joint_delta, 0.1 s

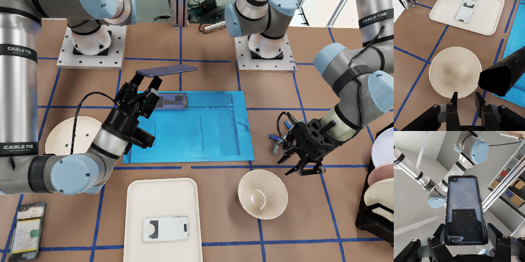R joints 93 -41 67 0 -58 -45, 417 -83 307, -78 49 38, -63 -62 -48, 74. L joints -74 -105 -108 -51 66 82, 609 294 150, 19 -36 -91, -92 -39 -4, 33. Camera 853 -12 814, -48 7 -88, 4 100 7

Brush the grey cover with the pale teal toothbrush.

R512497576670484610460 L630627326527441548501
